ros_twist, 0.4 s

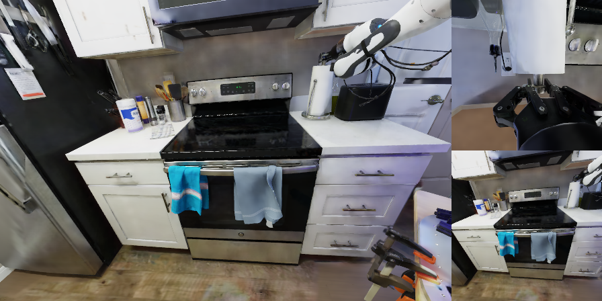R 639 -606 337, 69 -67 -28, 70 72 0, 37. Camera 302 570 343, 64 -62 -45, -72 -69 -8

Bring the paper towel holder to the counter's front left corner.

twist: {linear: {x: -0.046, y: 0.117, z: 0.006}, angular: {x: 0.01, y: -0.01, z: 0.10}}
gripper: {position: 0.001}
